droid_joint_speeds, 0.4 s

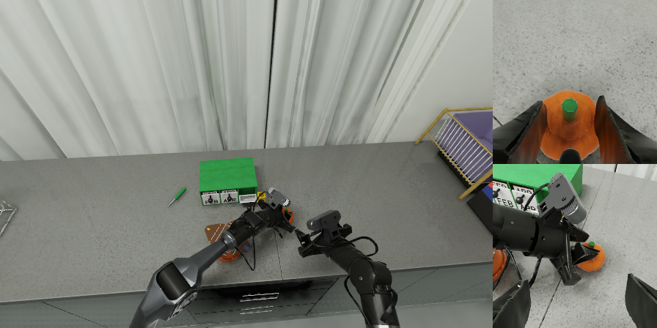R joints -7 49 -53 32 48 -35, 264 -225 219, 78 31 -54, 37 -93 1, 69. L joints -52 128 -112 0 25 -5, 405 -199 71, 51 -62 -60, -77 -64 0, 34. Camera -50 -27 854, 66 -4 -75, -7 -100 0

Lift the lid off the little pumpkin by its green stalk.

[0.00, 0.00, 0.00, 0.00, 0.00, 0.00, 0.31, 0.00, 0.00, 0.01, 0.00, -0.01, 0.00, 0.66]
